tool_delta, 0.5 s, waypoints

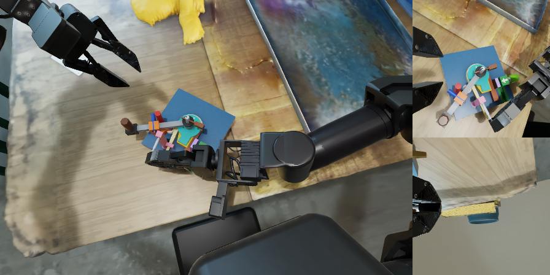R -137 564 129, -97 24 10, -22 -97 13, 13. L -173 435 294, 47 88 -2, -65 33 -68, 37. Camera 709, 0 95 32, 100 0 0

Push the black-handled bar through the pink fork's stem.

R492499499500499500487 L500500500500500500501
